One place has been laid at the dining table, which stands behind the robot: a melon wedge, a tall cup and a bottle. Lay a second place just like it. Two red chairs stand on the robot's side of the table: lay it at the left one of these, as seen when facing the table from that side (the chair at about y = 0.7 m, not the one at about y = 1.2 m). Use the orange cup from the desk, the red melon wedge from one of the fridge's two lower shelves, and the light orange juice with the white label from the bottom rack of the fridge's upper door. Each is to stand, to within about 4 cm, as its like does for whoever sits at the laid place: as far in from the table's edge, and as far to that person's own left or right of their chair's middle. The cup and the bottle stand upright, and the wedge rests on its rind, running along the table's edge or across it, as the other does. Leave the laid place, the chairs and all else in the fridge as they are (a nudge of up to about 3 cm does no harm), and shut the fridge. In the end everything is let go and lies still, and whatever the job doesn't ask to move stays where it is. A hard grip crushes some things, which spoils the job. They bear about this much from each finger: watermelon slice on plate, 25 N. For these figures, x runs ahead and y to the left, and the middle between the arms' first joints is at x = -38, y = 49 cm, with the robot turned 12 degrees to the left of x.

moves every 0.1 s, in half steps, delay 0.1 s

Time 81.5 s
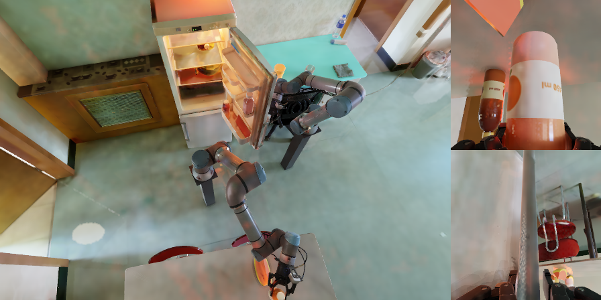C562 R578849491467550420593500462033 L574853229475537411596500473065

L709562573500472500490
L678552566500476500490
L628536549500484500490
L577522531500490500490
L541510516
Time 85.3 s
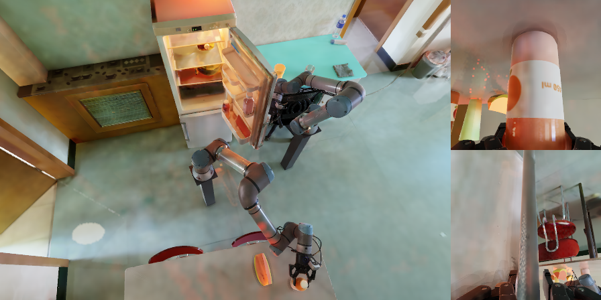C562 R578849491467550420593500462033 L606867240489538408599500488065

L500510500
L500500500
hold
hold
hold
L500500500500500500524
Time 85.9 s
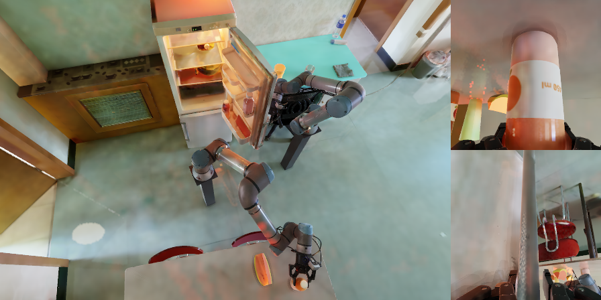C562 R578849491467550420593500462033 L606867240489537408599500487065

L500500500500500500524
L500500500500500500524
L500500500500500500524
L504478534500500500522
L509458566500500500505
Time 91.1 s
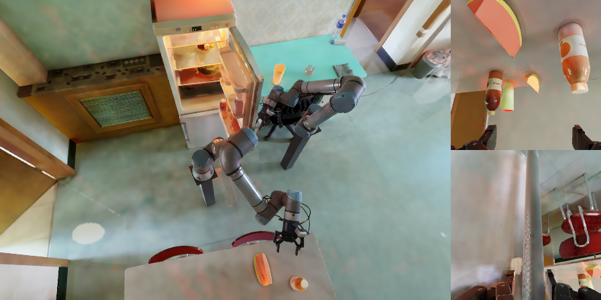C562 R558849481453550428584501446039 L582828276486540409599500484088

R453500480498512500500 L470488505
R455500481498514500500 L472488504
R455500481500514500500 L472488504500502498500
R455500483500514500500 L472488504
R452500484500512500500 L470488503
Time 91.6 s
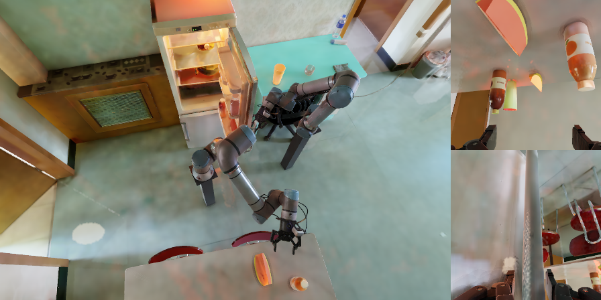C562 R551849478448550431580501440039 L578827277485540410599500484088

R452500484500512500500 L470490503
R452500486500512500500 L470490503
R450500486500512500500 L470490503502502500500
R451500488500514500500 L471490501
R451500488500514500500 L471490501
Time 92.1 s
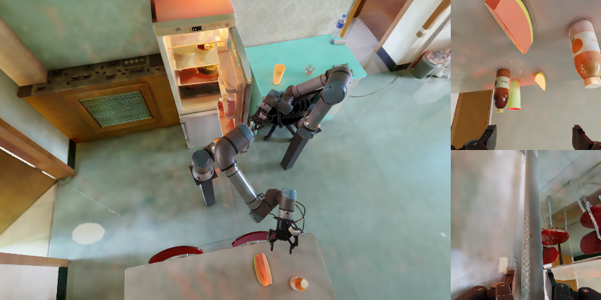C562 R544849476444550435576501435039 L574825277485541410599499483088

R451500488500514500500 L471492501
R451500490500512500500 L471492501
R451500490500512500500 L471492501
R449500492500512500500 L471492501
R449500492500512500500 L471492501502502500500
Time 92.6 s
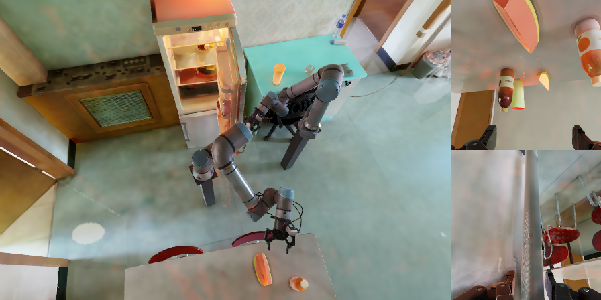C562 R537849475439551439571500430039 L570824278484541410598500483088

R449500492500512500500 L471494501
R449500492500514500500 L469494501
R450500492500514500500 L469494499
R450500494500514500500 L469494499
R450500496500512500500 L469494499
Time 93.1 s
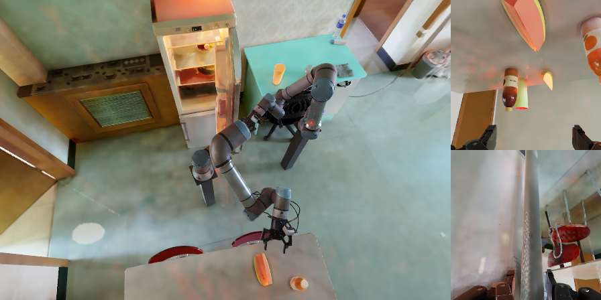C562 R529849473435551443566500425039 L565822278484542411598500482088

R450500496500512500500 L469494499
R449500498500512500500 L469496499500502498500
R449500498500512500500 L469496499
R449500498500514502500 L469496499
R449500498500514502500 L469496499
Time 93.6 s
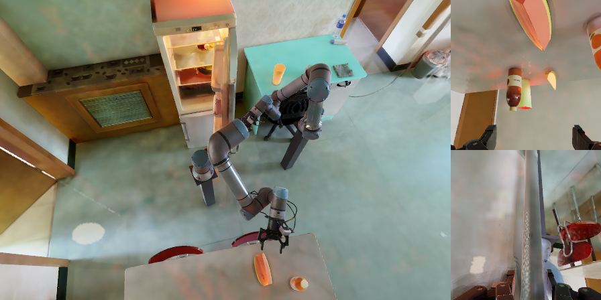C562 R522849473432551447561501421039 L561822278483542411598500481088

R449500498500514500500 L469496499
R449500498500512500500 L470496497
R451500500500512500500 L470496497502502500500
R450500502500512500500 L470496497
R450500502500512500500 L468496496
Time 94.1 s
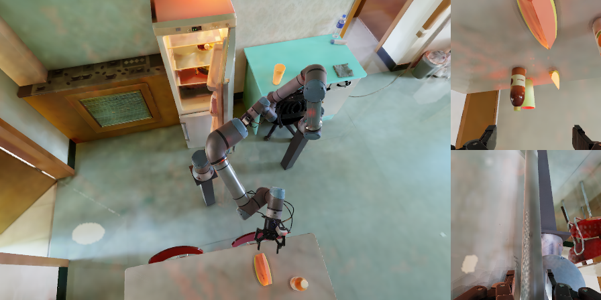C562 R514849473428550452556501417039 L557821278483542411598499481088

R450500502500512500500 L467496498
R448500502500514500500 L467496498
R448500504500514500500 L469496499
R450500504500514500500 L470496497
R450500504500512500500 L470496497502502499500
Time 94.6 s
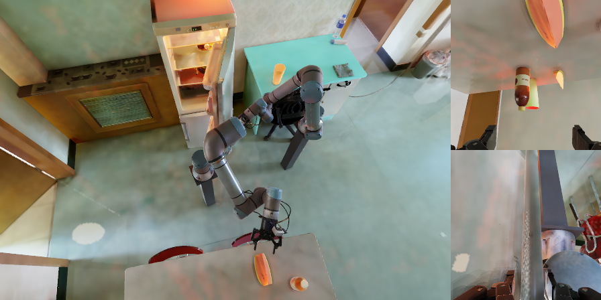C562 R507849473425551457550501413039 L552820277482543411598500480088

R449500506500512500500 L470498497
R451502507500512500500 L468498496
R451502509500512500500 L467498498
R451502509500514500500 L467498498
R451500509500514500500 L469496499
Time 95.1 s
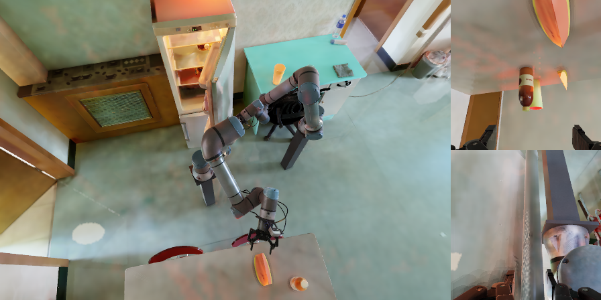C562 R499849474423551462544501410039 L547820277482544412598499479088

R449500508500514500500 L469496499
R451500509500512500500 L470496497500502500500
R451500509500512500500 L470496497
R450502511500512500500 L470496497
R452502513500512500500 L468496496
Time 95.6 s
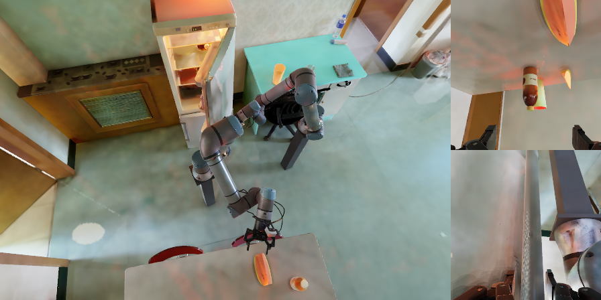C562 R492849476420550467538501408039 L543819277481544412598499479088

R452502513500512500500 L467496498
R452502513500512500500 L467496498502502500500
R452502513498514500500 L469498499
R452502513498514500500 L469498499
R452502513500514500500 L470498497
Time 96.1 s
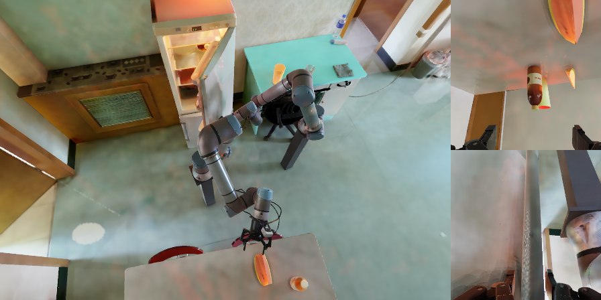C562 R485849478418550473532501405039 L538818276481544412598499478088

R451502515500512500500 L470498497
R453502515500512500500 L470498497
R453502517500512500500 L470496497500502498500
R453502517500512500500 L469496499
R452502519500514500500 L467496498
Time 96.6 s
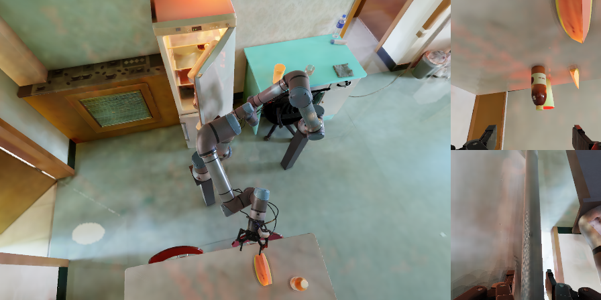C562 R477849480416550478526501403039 L534818276480545413597500478088

R452502519500514500500 L467496498
R454502520500514500500 L467496498502502500500
R455502518500512500500 L470496497
R454502520500512500500 L470496497
R454502520500512500500 L470498497
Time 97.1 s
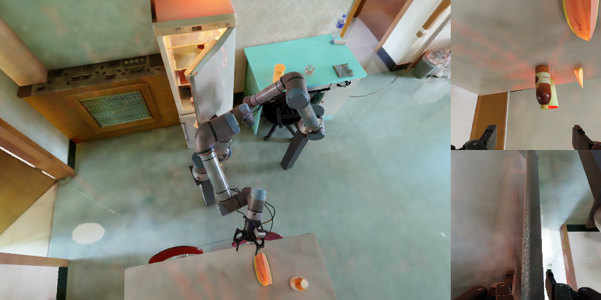C562 R470849483415550484519501402039 L529817276480545413597499477088

R456502522500512500500 L469498499
R456502522500512500500 L467498498
R455502524500514500500 L467498498
R455502524500514500500 L467498498502502500500
R455502524499514498500 L470496497
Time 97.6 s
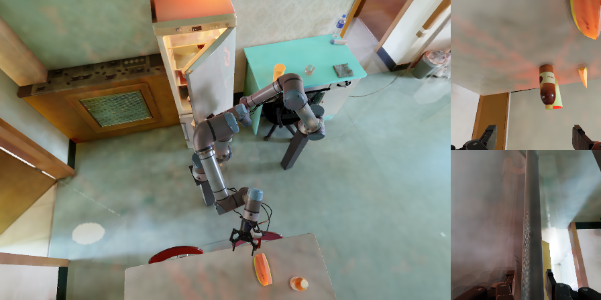C562 R464849487414550490512501401039 L525817276479546413597500477088

R456502522499512498500 L470496497
R457502525499512498500 L470498497
R457502525500512500500 L469498499
R458502527500512500500 L469498499
R458502527500514500500 L469498499500502498500
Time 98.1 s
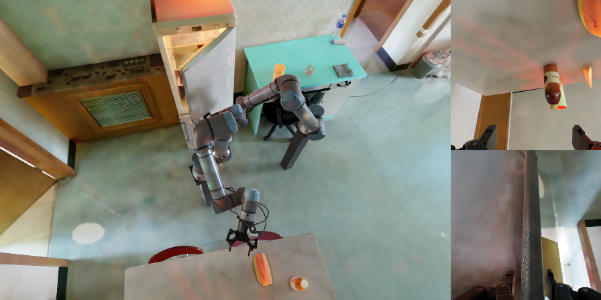C562 R457849490414550495506500400039 L520816275479546414597500476088

R458504527500514500500 L469496499
R458504527500514500500 L468496496
R458504527500512500500 L468496496
R458502529500512500500 L468496496
R460502529500512500500 L470496497502502500500
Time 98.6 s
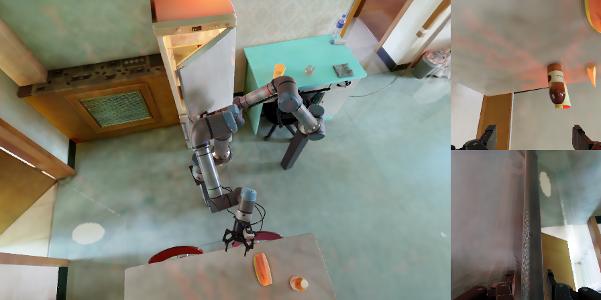C562 R451849495413550501499501400039 L516816275478546414597499475088

R459502531500512500500 L469498499
R461502532500514500500 L469498499
R461502534500514500500 L469498499
R461502534500514500500 L469498499
R461504534500514500500 L469498499
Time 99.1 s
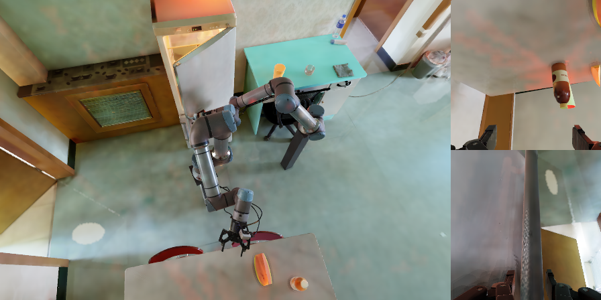C562 R445849499414550507492501400039 L511815275478547415597500474088

R463504534500512500500 L469498499
R463504534500512500500 L468498496502502500500
R462504536500512498500 L468496496
R464502537500512498500 L468496496
R464502539500514498500 L469498499
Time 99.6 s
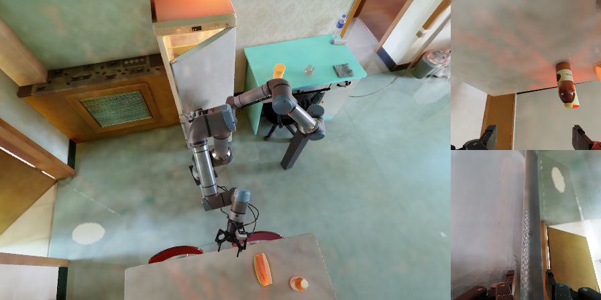C562 R439849504414550513486501401039 L507814274477547415597500474088

R466502539500514500500 L469498499
R466502539500514500500 L469498499
R466504539500514500500 L469498499502502499500
R466504539500512500500 L469498499
R466504539500512500500 L469498499
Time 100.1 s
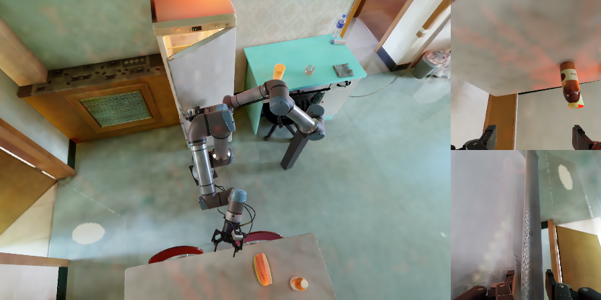C562 R434849510415550519479501402039 L502814274477548415596500473088

R466504539500512500500 L470498497
R468502540498514500500 L470498497
R468502540498514500500 L470498497
R469502542500514500500 L470498497
R469504542500514500500 L469498499
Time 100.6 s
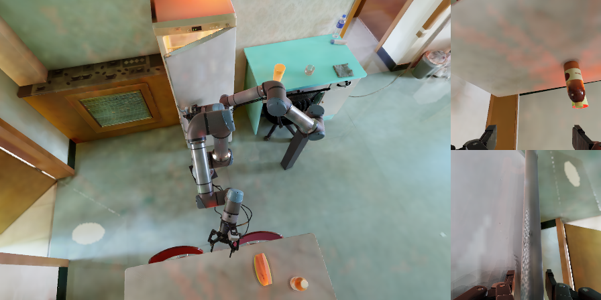C562 R429849515417550524473501404039 L498813274476549416596500473088

R469504542500512500500 L469498499502502500500
R469504542500512500500 L471496499
R469504542500512500500 L471496499
R475504537500512500500 L466498498
R478502532500510500500 L462496497
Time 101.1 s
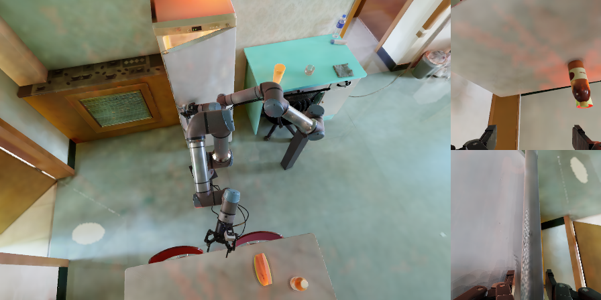C562 R425849521418550529466501406039 L494813274476549416596500472088

R483502529500510500500 L455496497502502500500
R487502521500506498500 L462496497
R486504523500506498500 L462498497
R486504525500508498500 L464498497
R483504527500508500507 L469498499
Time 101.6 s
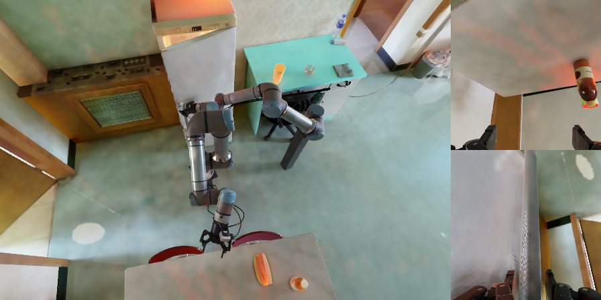C562 R422849525420550533462501407039 L488812273475549417596500471088

R483504529500508500507 L478500499
R483504529500508500510 L486500499
R485504529500508500510 L492500500
R485504527500508500508 L494502499
R488504526498508500506 L496502499
